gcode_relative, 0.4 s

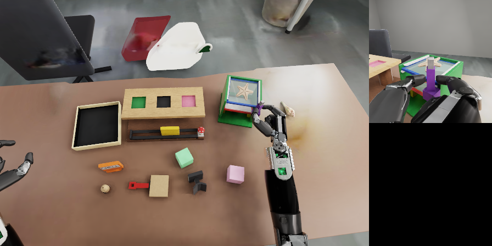R 438 -311 131, 94 34 -2, 34 -94 -1, 17, tips 15 31 146, 1 68 144, -6 34 79, -21 38 75, -39 42 75. L 348 380 203, 82 -39 -42, 56 69 46, 38, tips -45 14 140, -33 75 137, -20 31 71, -5 35 68, 12 40 69. Camera 134 -23 667, 46 -6 -89, -12 -99 0

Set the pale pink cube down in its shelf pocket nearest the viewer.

T1 G91 G1 X-25.9 Y-8.7 Z8.7 A0.0 B0.1 C-0.1 S37.5
T1 M100 (thumb) -0.2 -7.1 2.2
T1 M100 (index) 0.2 6.4 1.9
T2 G91 G1 X0.0 Y0.0 Z0.0 A0.0 B0.0 C0.0 S37.9
